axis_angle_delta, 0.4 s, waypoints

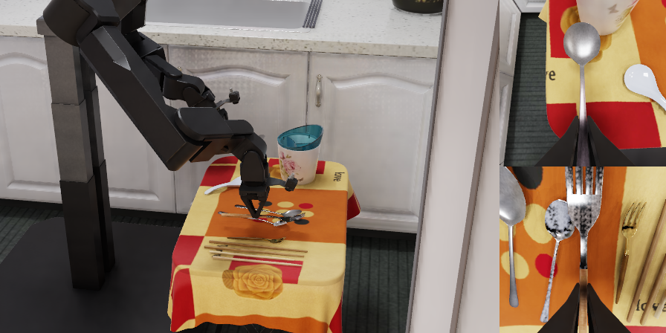R 499 -123 51, 3 -1 -100, 1 -100 1, 7. L 362 218 99, 58 -1 -81, -1 -100 0, 9. Base. Camera 758 -1800 1052, -14 88 -46, 99 16 0

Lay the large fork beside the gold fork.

right position: -0.4 -1.1 -2.6; rotation: -0.60 0.42 -0.68 1.3; gripper: 0.0
left position: 0.0 0.0 0.0; rotation: -0.91 -0.28 0.31 0.1; gripper: 0.0
